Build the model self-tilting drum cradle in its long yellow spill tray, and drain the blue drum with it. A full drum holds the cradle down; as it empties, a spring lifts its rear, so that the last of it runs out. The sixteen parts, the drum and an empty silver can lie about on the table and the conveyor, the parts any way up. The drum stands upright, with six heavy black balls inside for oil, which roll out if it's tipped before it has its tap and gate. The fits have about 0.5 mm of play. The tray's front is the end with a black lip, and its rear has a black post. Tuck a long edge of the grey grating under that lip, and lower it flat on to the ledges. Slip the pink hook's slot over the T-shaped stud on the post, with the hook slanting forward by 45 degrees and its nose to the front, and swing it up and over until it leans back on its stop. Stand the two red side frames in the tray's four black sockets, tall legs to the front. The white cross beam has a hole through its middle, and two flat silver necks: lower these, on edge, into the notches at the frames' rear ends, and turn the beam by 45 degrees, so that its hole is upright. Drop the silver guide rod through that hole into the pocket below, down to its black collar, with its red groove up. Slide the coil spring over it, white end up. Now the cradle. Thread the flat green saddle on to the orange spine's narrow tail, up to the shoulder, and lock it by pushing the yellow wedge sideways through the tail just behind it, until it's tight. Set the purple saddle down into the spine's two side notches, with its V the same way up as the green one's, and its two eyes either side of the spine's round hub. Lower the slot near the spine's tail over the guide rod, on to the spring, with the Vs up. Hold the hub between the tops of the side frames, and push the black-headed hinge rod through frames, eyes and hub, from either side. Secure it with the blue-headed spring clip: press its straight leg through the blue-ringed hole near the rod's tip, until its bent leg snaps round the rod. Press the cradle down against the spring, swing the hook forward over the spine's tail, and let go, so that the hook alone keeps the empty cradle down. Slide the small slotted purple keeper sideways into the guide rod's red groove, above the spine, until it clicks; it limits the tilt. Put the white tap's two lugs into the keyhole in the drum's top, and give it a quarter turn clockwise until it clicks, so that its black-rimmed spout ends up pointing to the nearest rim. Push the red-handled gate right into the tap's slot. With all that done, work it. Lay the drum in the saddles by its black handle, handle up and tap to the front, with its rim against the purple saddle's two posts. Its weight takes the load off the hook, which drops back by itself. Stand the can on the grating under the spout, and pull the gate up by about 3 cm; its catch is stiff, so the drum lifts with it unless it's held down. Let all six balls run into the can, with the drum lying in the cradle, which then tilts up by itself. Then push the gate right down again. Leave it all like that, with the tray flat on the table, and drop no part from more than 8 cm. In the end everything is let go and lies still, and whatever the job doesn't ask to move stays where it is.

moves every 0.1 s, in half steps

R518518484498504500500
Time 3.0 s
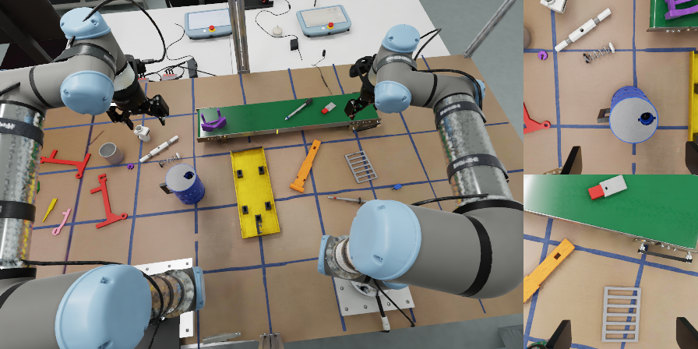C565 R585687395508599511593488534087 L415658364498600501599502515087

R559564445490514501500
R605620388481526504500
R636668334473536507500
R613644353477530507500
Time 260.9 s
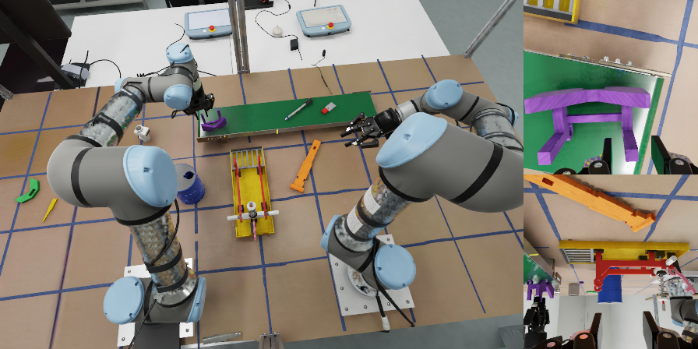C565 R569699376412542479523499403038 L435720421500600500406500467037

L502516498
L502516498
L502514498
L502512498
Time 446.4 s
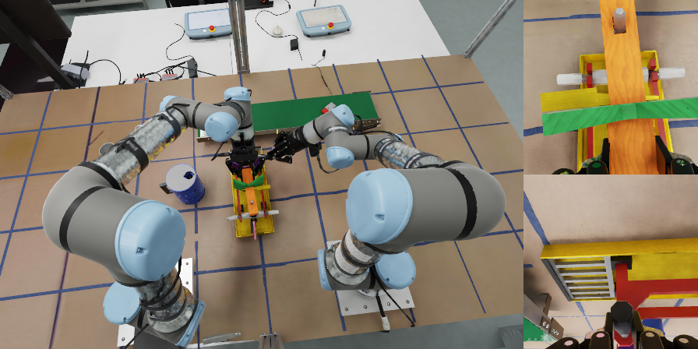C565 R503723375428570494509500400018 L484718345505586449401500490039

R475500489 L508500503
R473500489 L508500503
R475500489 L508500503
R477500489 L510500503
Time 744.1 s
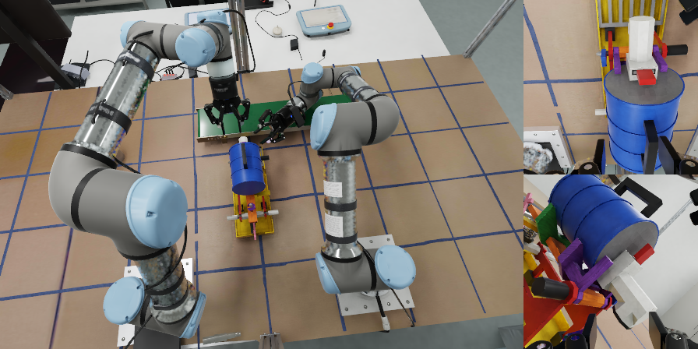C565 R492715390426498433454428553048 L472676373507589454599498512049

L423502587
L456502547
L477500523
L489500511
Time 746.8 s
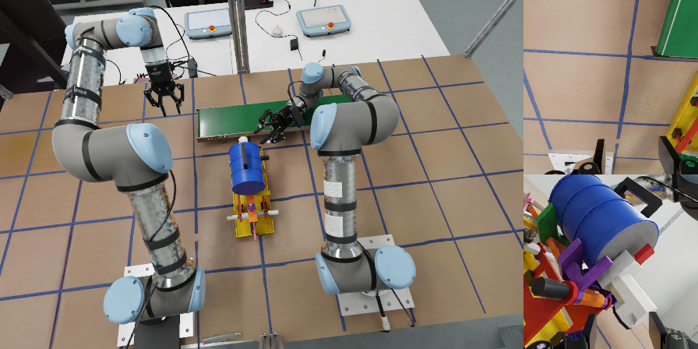C565 R492715390426498433454428553048 L415694404510584446598502521049

L255594528482488496500
L187622507479486493500
L258594498485488494500
L209616472481486492500
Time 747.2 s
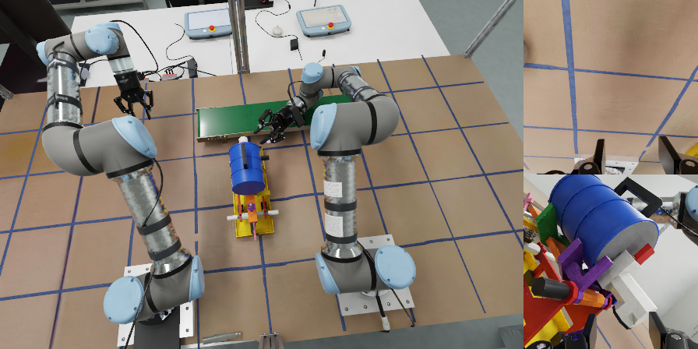C565 R492715390426498433454428553048 L378708407515578440596502527049

L280590471485490494500
L252602449483488490500
L316578457487492492500
L311580444487490490500
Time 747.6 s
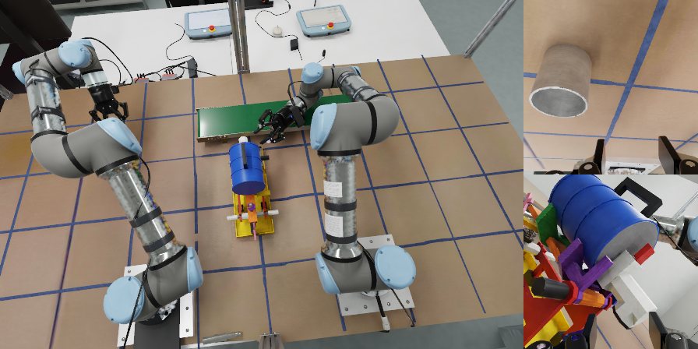C565 R492715390426498433454428553048 L350719402521574436595500531049

L345568448489492493500
L386552460493494495500
L427534473495496495500
L460520485
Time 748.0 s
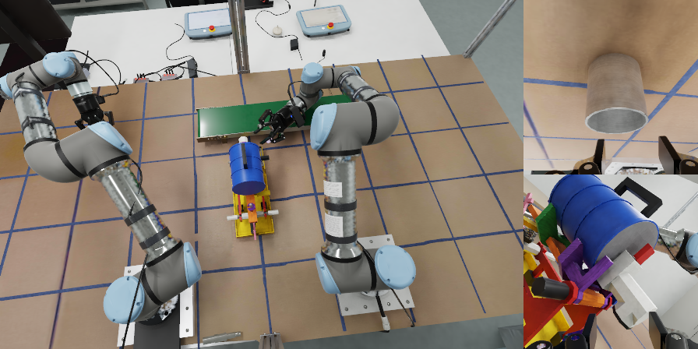C565 R492715390426498433454428553048 L335726397525571434594499534049

L479512491
L490506497
L494504497
L498504498
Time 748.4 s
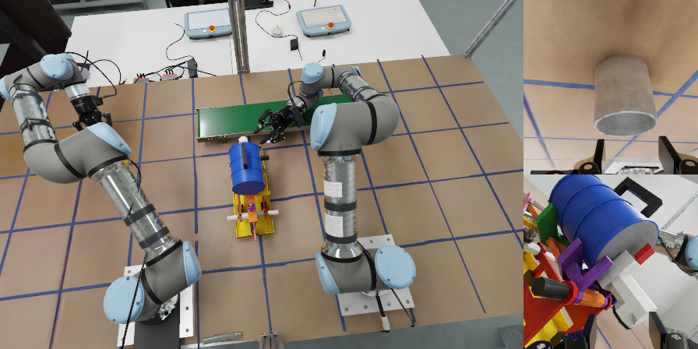C565 R492715390426498433454428553048 L334727397525570434594499535049

L498502500
hold
hold
hold
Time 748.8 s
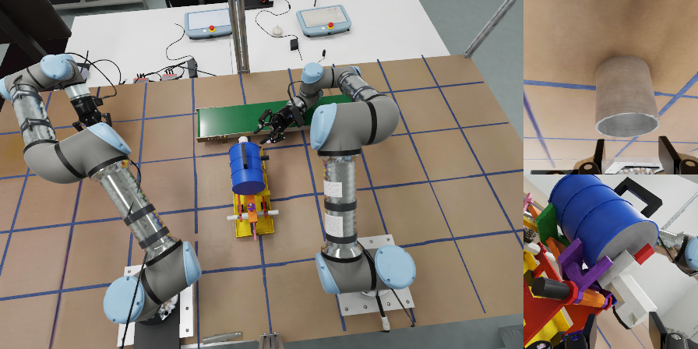C565 R492715390426498433454428553048 L333727397525570434594499534049

hold
hold
L502508496500500502538
L505516493500500502538
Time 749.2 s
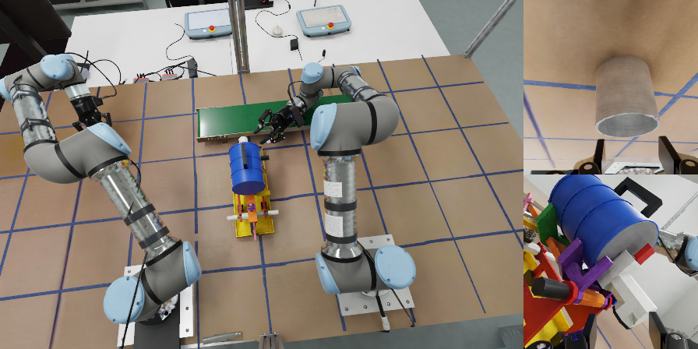C565 R492715390426498433454428553048 L333727397525570434594499534049

L505524489500500502538
L506526487502500500538
L506528487502500500526
L506530485502500500511
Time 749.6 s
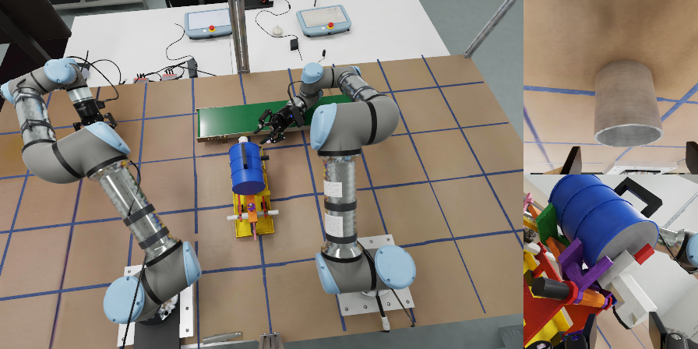C565 R492715390426498433454428553048 L334731395525571434594499534087

L503522488
L503522488
L503520488
L503518490
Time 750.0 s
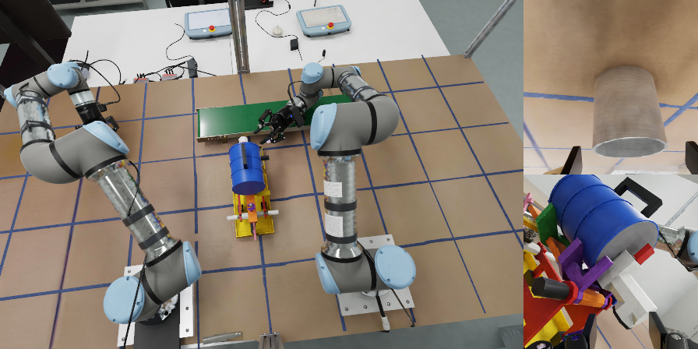C565 R492715390426498433454428553048 L335734394525571434594499534087

L503518490
L501516490
L501516490
L501514490
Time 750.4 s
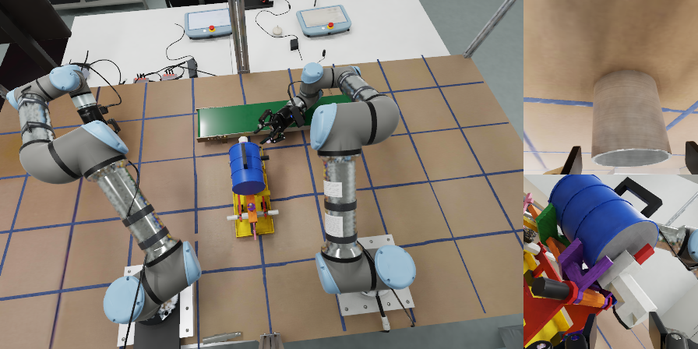C565 R492715390426498433454428553048 L335736393525571434594499534087

L501512490
L503510490
L503508490
L503508492
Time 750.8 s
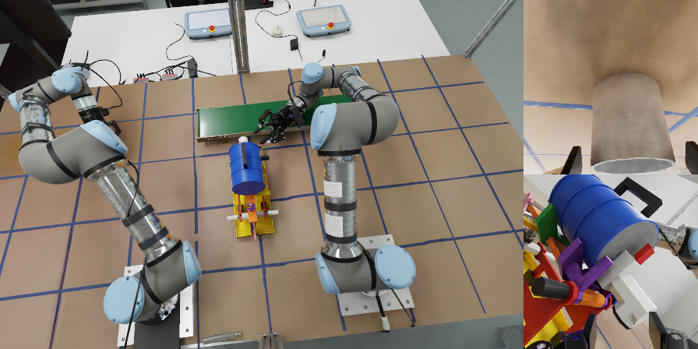C565 R492715390426498433454428553048 L335738392525571434594499534087

L501506492
L501506494
L501504494
L501504494
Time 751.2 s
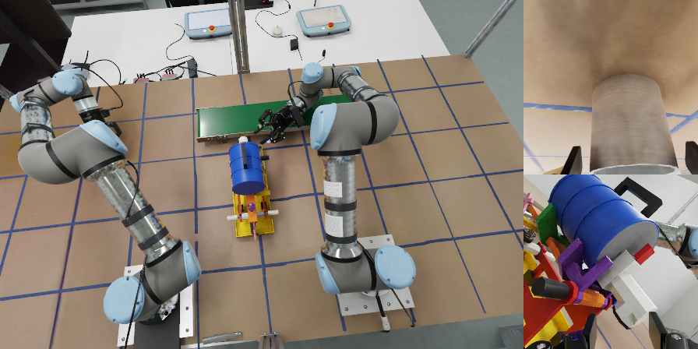C565 R492715390426498433454428553048 L335739391525571434594499534087

L501504494
L501504494
L501504494
L501504494
